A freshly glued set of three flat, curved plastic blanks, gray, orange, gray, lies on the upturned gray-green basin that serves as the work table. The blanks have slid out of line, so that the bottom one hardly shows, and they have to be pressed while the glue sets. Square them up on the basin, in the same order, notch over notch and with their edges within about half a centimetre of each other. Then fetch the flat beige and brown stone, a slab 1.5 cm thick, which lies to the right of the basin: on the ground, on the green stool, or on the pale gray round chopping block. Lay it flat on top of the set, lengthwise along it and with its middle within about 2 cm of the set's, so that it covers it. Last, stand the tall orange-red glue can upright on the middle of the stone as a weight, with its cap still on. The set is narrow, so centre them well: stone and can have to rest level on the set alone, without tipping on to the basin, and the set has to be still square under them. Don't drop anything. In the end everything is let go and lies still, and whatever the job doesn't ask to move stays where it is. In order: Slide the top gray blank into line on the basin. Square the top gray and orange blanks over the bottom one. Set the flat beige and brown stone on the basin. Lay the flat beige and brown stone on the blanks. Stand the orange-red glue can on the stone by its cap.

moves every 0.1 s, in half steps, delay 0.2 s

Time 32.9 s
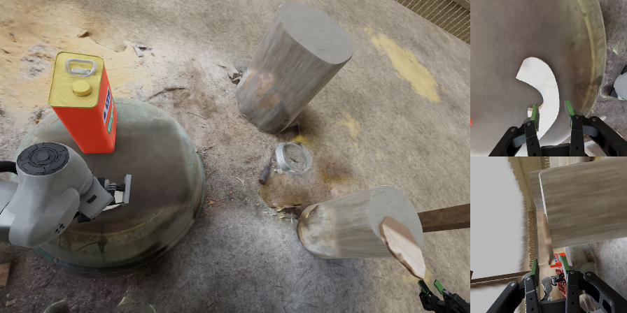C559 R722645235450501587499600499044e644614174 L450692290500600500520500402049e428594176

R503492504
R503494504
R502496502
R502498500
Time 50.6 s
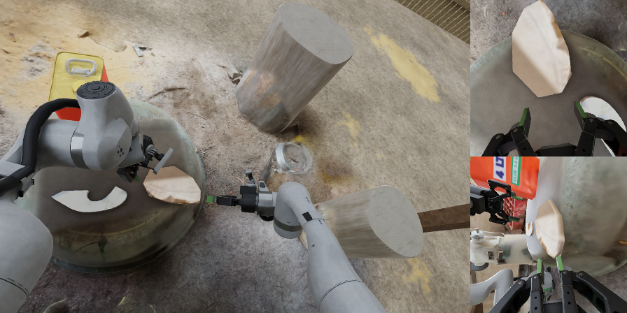C559 R538688301408539506539585537027e594600194 L481684319523597492467499406078e446595208

R502494502516480471504
R500498500516482471500
R498502500516482471511
R496504503516482471507
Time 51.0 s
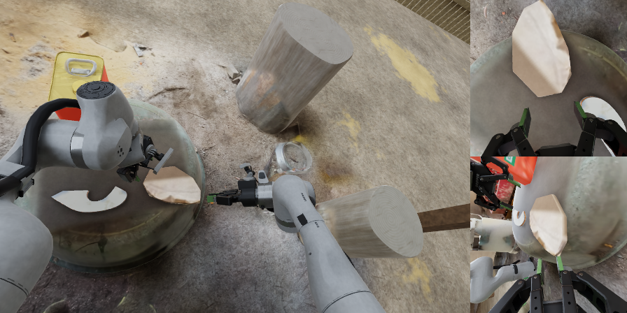C559 R538686301416555500547572551029e592599192 L481684319523597492467499406078e446595208

R495504505516480471512
R492504503516480471506
R492504503516480471512
R495502505516482471508
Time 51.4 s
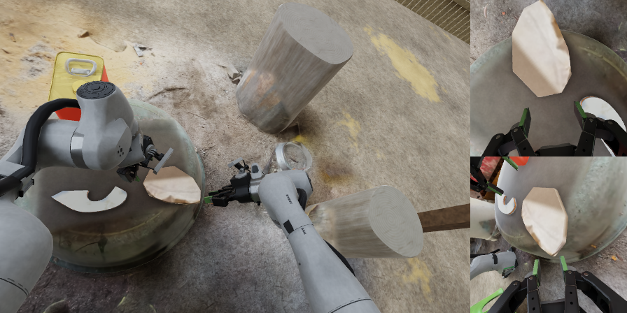C559 R536687301430571497552554566040e590598190 L481684319523597492467499406078e446595208

R493502505516482471513 L500502502
R493502505518482473506 L500506502
R493504505518482473511 L500512502
R495504505516482471506 L502516502502502500500
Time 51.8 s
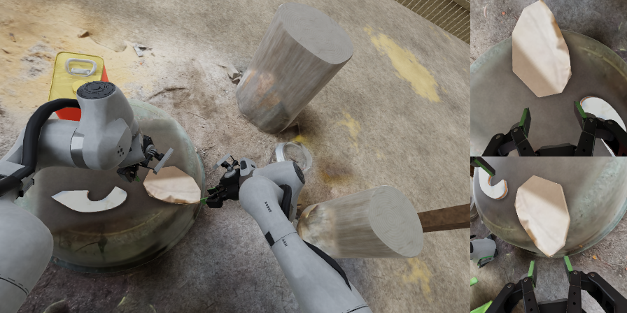C559 R534687302446584497550534580054e588598189 L481684319523597491467499406078e446595208

R498504502510490482506 L502512500
R497500505508492487506 L502512500
R503502506510490484500 L500512500
R494502503511488480500 L500516502
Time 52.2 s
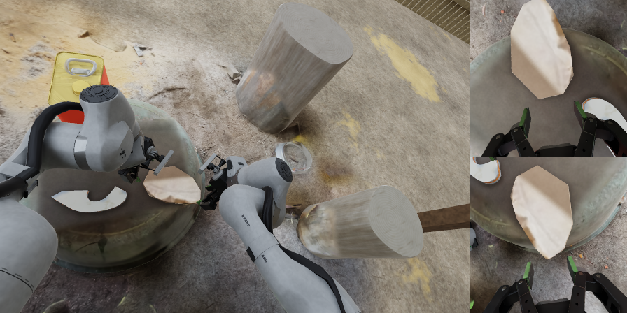C559 R533687302460592501545519588063e586598188 L482686319522597492466500406078e446596209

R490500503511488480500 L502514502
R499502504511488480500 L502510502
R501500504510490484500 L502506500
R498500502507494491500 L500504500
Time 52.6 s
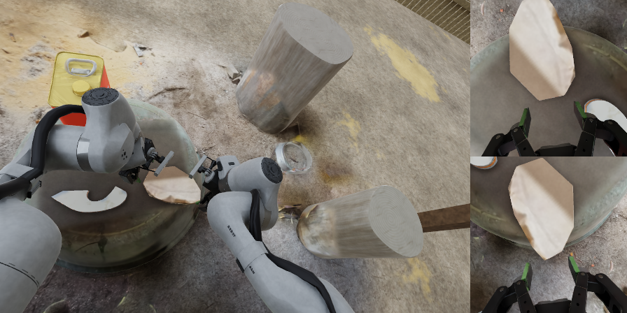C559 R532688303472596505537506593068e584597187 L482689320522597492466500406078e447596210

hold
hold
hold
hold
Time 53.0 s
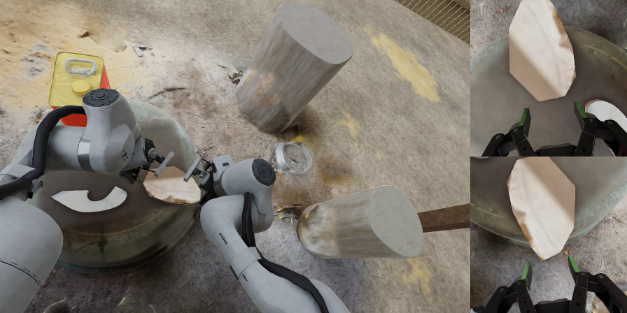C559 R532688303477597508534500594068e584597187 L482689320522597492466500406078e447596210

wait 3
R500504500 L500504498
R500508500 L500510498
R500522502 L498524498
R498532502500498500500 L498534500
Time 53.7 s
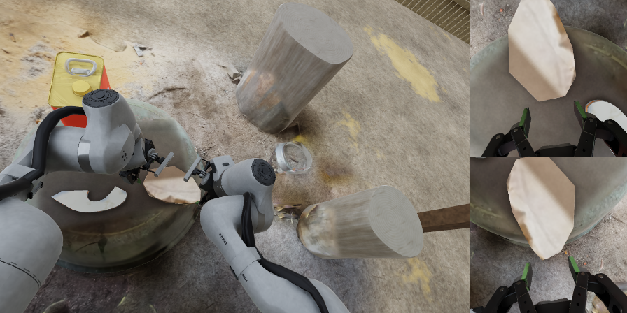C559 R532689303477597508534500594068e584597187 L482690319523597492466500406078e447596210

R498544502 L498544502
R498544502 L500548502
R500534502 L502538502
R498524502 L502526502
